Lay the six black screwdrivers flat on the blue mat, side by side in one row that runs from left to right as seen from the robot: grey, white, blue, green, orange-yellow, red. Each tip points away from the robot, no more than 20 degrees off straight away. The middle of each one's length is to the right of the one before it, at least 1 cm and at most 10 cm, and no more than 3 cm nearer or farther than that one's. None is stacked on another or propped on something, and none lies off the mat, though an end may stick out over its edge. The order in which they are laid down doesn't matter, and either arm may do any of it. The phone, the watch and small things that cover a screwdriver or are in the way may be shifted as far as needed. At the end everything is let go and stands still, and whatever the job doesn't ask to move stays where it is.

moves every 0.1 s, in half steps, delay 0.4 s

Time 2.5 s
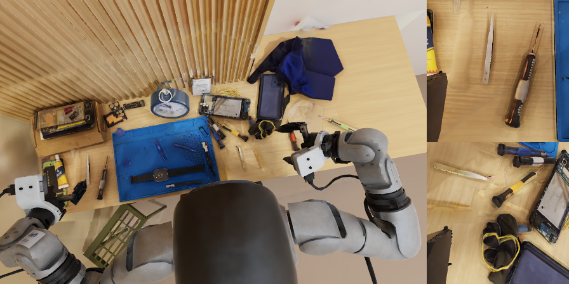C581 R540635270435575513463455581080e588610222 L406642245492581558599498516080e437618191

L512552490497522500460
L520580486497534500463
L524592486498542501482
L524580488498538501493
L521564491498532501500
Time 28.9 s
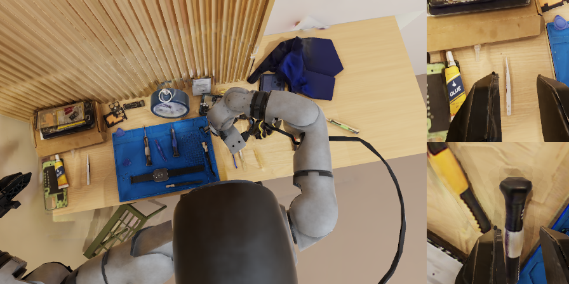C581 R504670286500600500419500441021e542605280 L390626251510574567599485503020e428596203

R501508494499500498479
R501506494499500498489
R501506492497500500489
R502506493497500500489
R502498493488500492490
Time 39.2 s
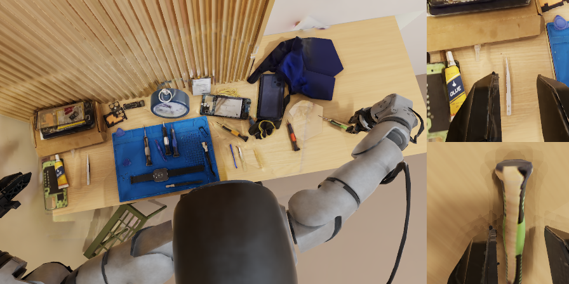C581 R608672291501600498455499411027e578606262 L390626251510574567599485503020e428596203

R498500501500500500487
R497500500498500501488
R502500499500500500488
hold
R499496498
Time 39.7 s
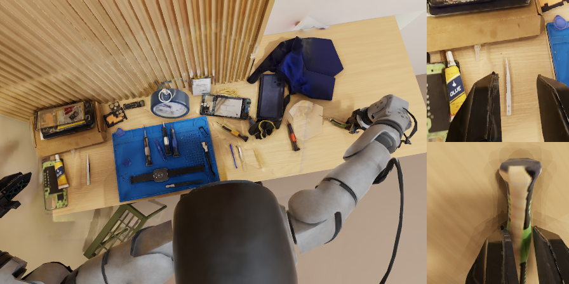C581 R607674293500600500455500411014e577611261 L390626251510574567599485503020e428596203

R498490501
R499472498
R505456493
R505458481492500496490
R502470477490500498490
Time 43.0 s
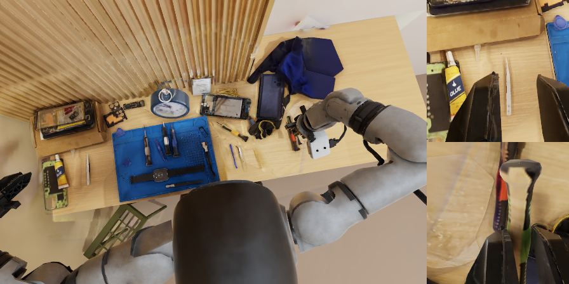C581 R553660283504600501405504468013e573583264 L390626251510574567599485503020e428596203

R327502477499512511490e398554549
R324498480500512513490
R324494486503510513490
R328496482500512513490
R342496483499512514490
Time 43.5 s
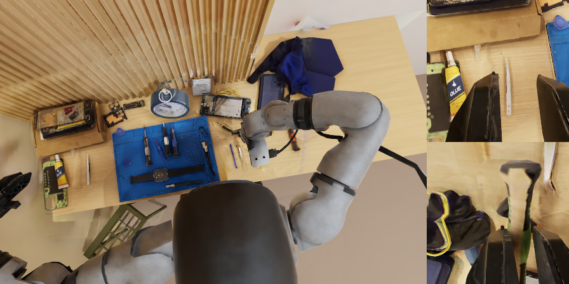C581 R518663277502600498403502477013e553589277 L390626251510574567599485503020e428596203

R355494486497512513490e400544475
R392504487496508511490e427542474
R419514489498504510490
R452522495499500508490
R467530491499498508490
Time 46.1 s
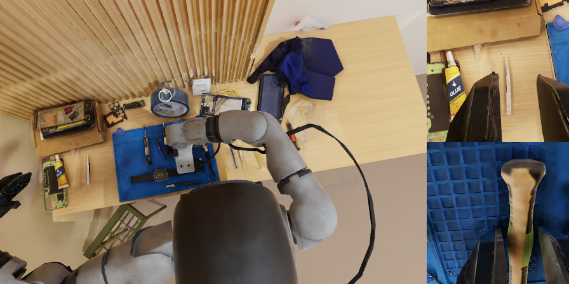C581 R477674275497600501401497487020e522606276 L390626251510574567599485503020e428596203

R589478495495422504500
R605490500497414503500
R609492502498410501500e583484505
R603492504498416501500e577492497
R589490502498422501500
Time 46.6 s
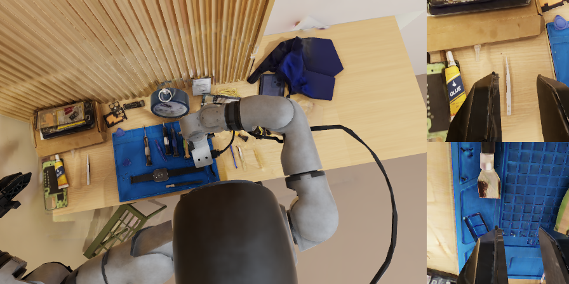C581 R492666280497600500407497463020e533599280 L390626251510574567599485503020e428596203

R556484506501438504500
R537488504501452504500
R507490499501470507500
R490488498501484507500
R478488495501492507500
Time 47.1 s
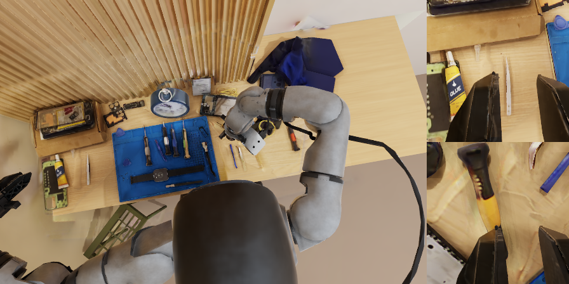C581 R518666283501600498439499421020e549596280 L390626251510574567599485503020e428596203

R478488495499494508500
R476488496499494508500
R476488496501494507500
R482492497501496504500
R487494497
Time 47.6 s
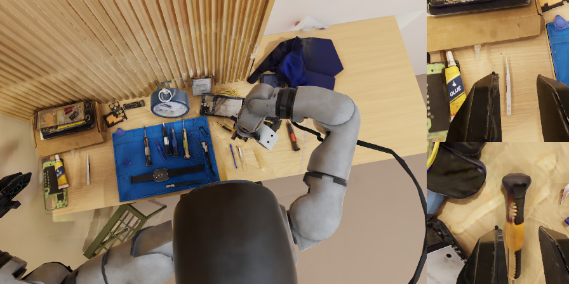C581 R521666284501600498448499415020e553595279 L390626251510574567599485503020e428596203

R492496499
R494496499
hold
hold
hold
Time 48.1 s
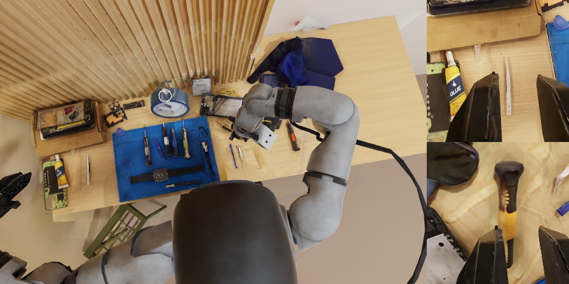C581 R519665284499600498450498414020e553595280 L390626251510574567599485503020e428596203

hold
R508504504502502499500
R516508507505504496500
R517516505505504496500
R518522501
R514532499
R513540500
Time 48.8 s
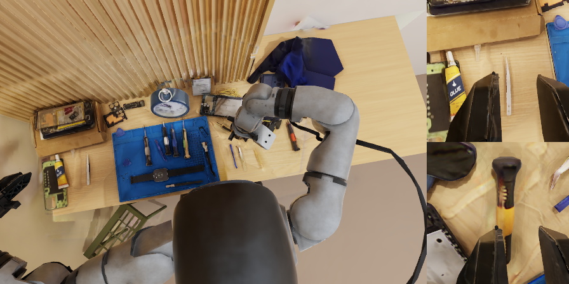C581 R519665284498600499449499414020e553595280 L390626251510574567599485503020e428596203

R512542498
R511538501
R511528501
R511522501
R512516498499500496480
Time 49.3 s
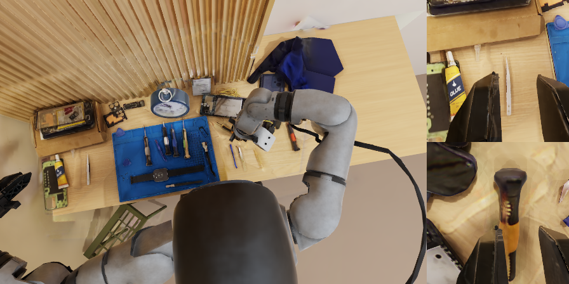C581 R519670283498600500448499414020e553598279 L390626251510574567599485503020e428596203

R513512497497500497480
R512510496497500497489
R512510496499500496489
R512510496499500496489
R512504496
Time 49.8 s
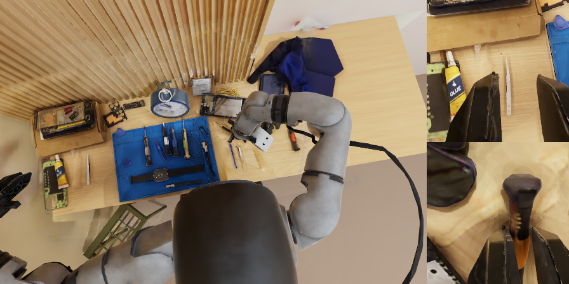C581 R519673284498600500448499415012e552600279 L390626251510574567599485503020e428596203

R513498494
R512478496
R512458498
R507452497
R503456495
R500474497
R499486498
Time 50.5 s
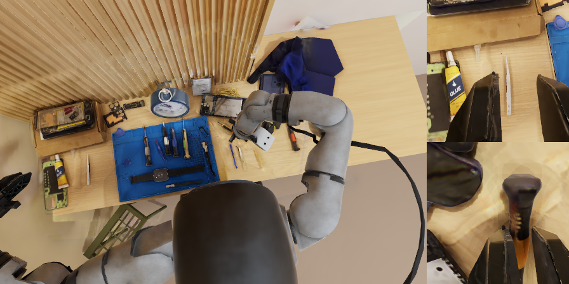C581 R521670285500600501448501414012e553599279 L390626251510574567599485503020e428596203

R499496498
R498496501
R498496501
R498496501
R498496501
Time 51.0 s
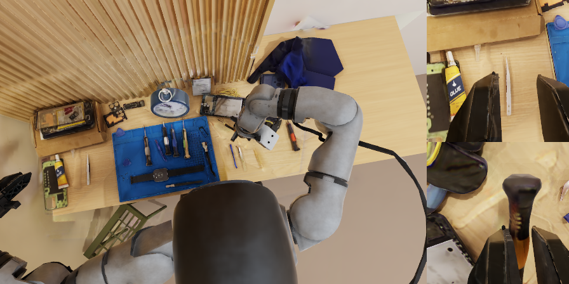C581 R521665284501600500448500414012e554595279 L390626251510574567599485503020e428596203

hold
hold
hold
hold
R474500493500518500490
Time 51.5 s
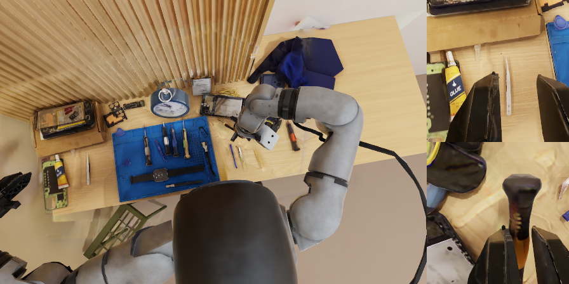C581 R521665284500600500448500415012e553595279 L390626251510574567599485503020e428596203

R449500485500534500490
R411502469497560500490
R399504464496576498490
R385504459496588498490
R387502465497592497490
R398504472497582497490
R410504478499574498490e432544483
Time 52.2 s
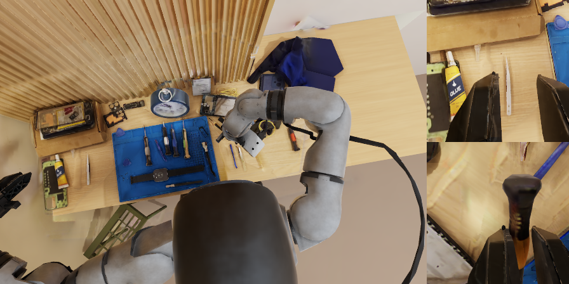C581 R506664279498600500427499431012e545597280 L390626251510574567599485503020e428596203

R440522489499548498490e452542482
R459536494500526500490
R483528504501508502490
R494516502
R503510503
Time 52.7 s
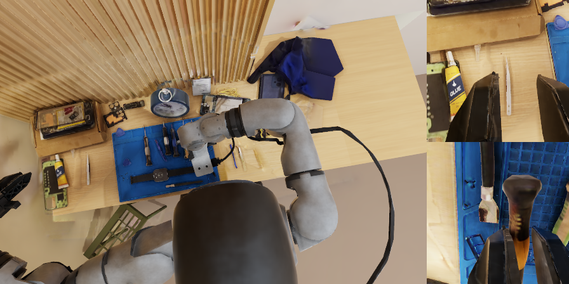C581 R485666272501600499402500479012e530603279 L390626251510574567599485503020e428596203

R504508502
R503508500
R504508499
R502506499
R502504499
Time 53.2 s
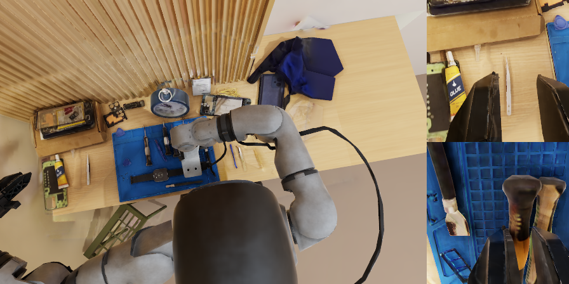C581 R482668272500600499401499484012e526607277 L390626251510574567599485503020e428596203

hold
hold
hold
hold
R499510498
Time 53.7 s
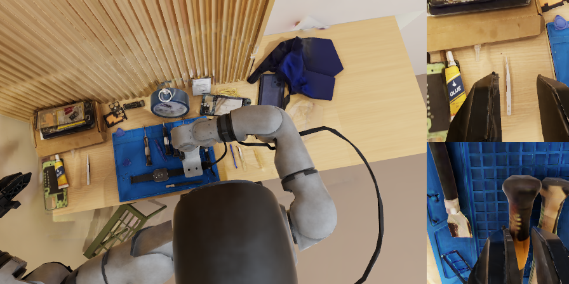C581 R483669272500600499401500483012e526607277 L390626251510574567599485503020e428596203

R499518496
R500520500
R501516502
R500510503
R500508500
R500506500500498500514
R501504502500500500505
hold
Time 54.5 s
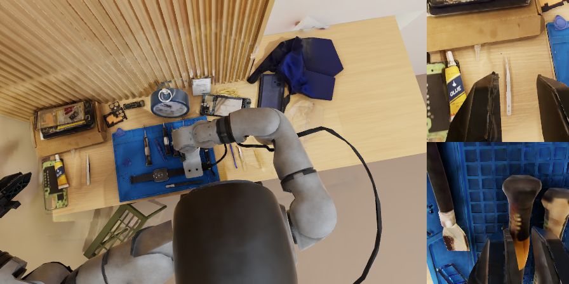C581 R482672271500600499402500483012e526609277 L390626251510574567599485503020e428596203

hold
hold
hold
R503474500
R503448500
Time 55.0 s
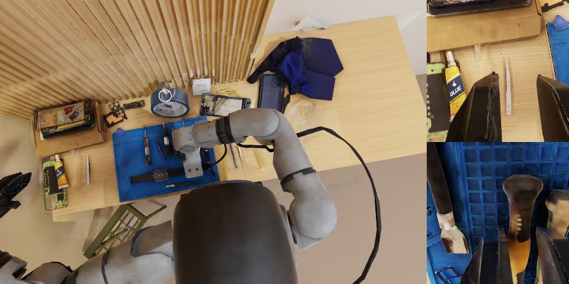C581 R482673272500600499402500483017e526608277 L390626251510574567599485503020e428596203

R537440501
R570446500498498504500
R614464498
R633476493498492504500
R646484493498490504500
R651488493498488501500
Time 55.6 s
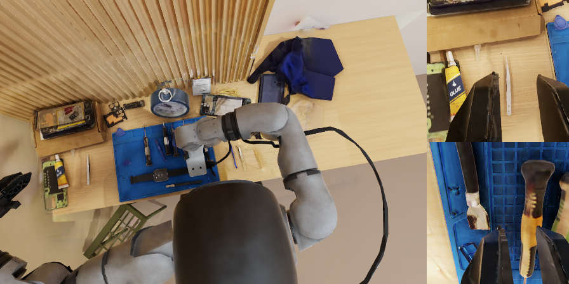C581 R490666274502600501401502484017e535604278 L390626251510574567599485503020e428596203

R652494491497486500505
R651498493496486501505e619468414
R650504495496486501500e596472409
R645504504498486501500
R626506516501486502500
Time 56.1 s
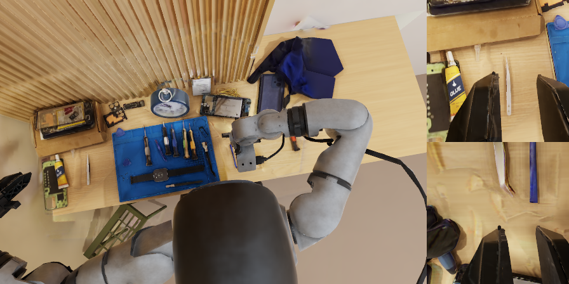C581 R524661276500600501401501484018e564596273 L390626251510574567599485503020e428596203

R621512513500488500500
R594512511500492500500
R574508509
R539504507
R522500505
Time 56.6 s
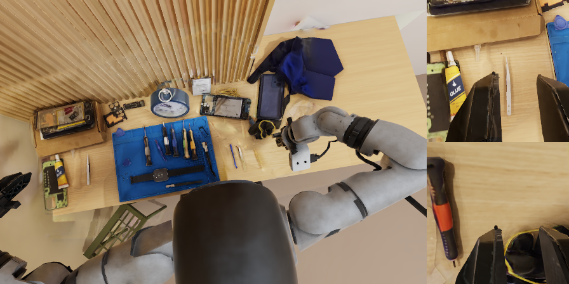C581 R555663277499600499403498477021e581589258 L390626251510574567599485503020e428596203

R507498502
R507498502
R507498502
R506498501
hold
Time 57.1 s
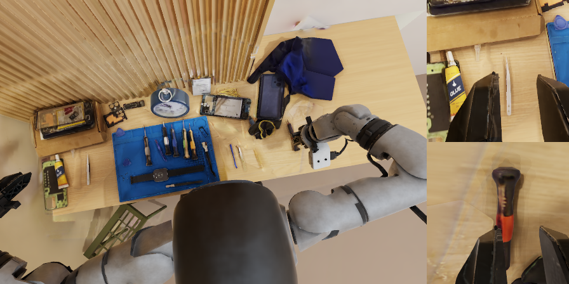C581 R564665278499600499403499475021e582588254 L390626251510574567599485503020e428596203

hold
hold
hold
R504512499
R509524498500504500500
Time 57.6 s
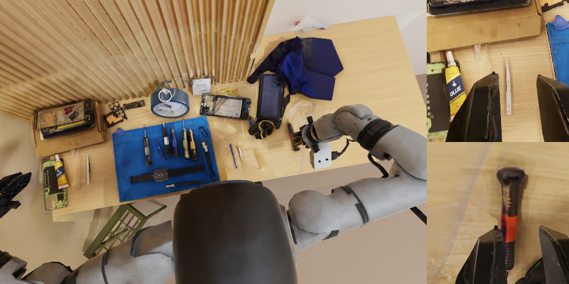C581 R564664278499600499403499475021e583588254 L390626251510574567599485503020e428596203

R507536499
R503540497
R503538495
R506534495
R505526496
R505520493
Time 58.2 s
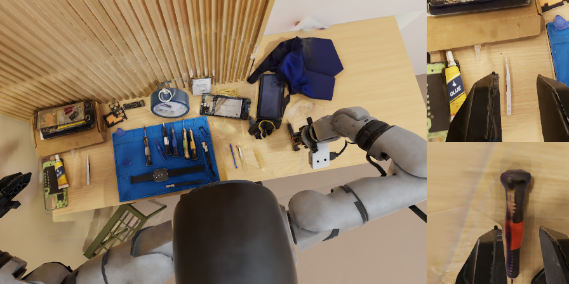C581 R565669278499600500403499477021e582590255 L390626251510574567599485503020e428596203

R504512492497500497479
R504508492497500497479
R504506492496498498490
R504506492496498498490
R502506490496498498490
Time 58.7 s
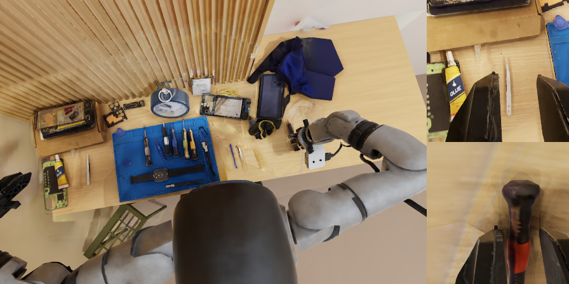C581 R565673278499600501403499477012e582592257 L390626251510574567599485503020e428596203

R502500490
R504494492
R504474492
R503456495
R501452494
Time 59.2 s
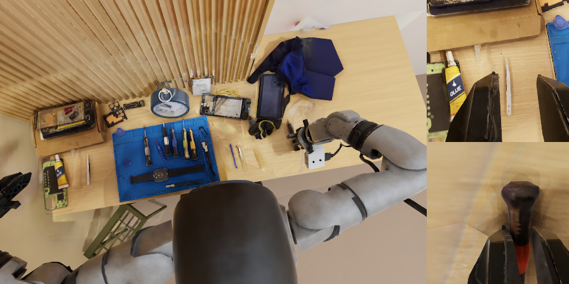C581 R565673279499600501403499477012e582592256 L390626251510574567599485503020e428596203

R492456496
R494472499
R494486499
R496496501
R495496504
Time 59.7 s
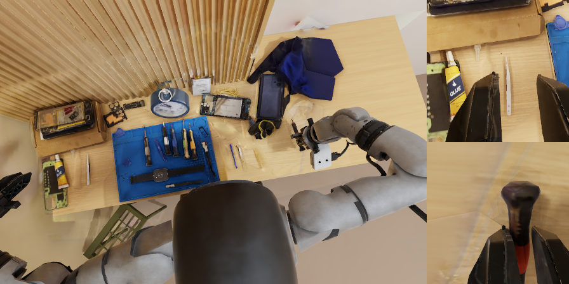C581 R567666278501600500403501476012e583589254 L390626251510574567599485503020e428596203

R495496504
R495496504
R495496504
hold
hold
hold
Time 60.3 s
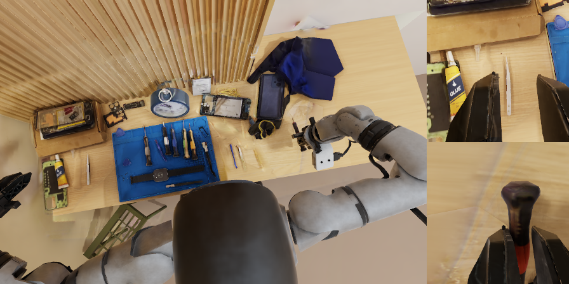C581 R566665277501600499403500476012e583588254 L390626251510574567599485503020e428596203

hold
R475496497
R448490496500502500490
R403484491
R375480488500504503490
R358484484498506504490
R356488480498508501490
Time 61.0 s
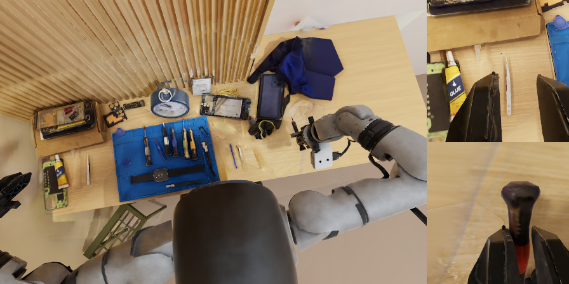C581 R563663278501600500403501477012e581589256 L390626251510574567599485503020e428596203

R356498480497508500490
R360504482499508498490e414568575
R363506487500510500490e398570562
R362506491501512502490
R365504496503512500490
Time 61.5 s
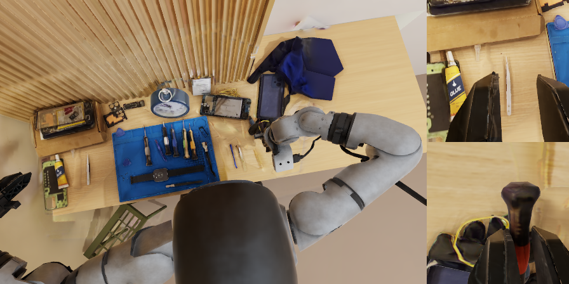C581 R532661275500600500403500476012e571595268 L390626251510574567599485503020e428596203

R369506498504510499490
R392510500504510499490
R410514500503508500490
R444526504502506499490e439500495
R466536502e457500494
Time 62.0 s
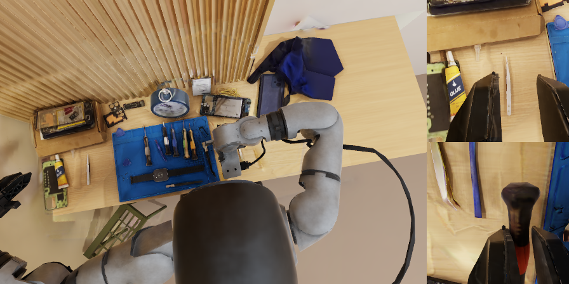C581 R501663271500600499402500480012e548607279 L390626251510574567599485503020e428596203

R488530502
R496518498
R499506496
R498502494
R498502494
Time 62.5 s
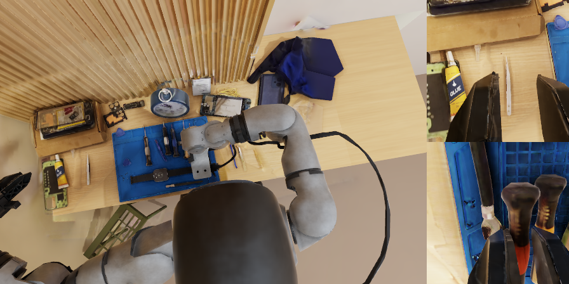C581 R488669271501600500401501484012e533609279 L390626251510574567599485503020e428596203

R498502494
R499502496
hold
hold
hold
hold
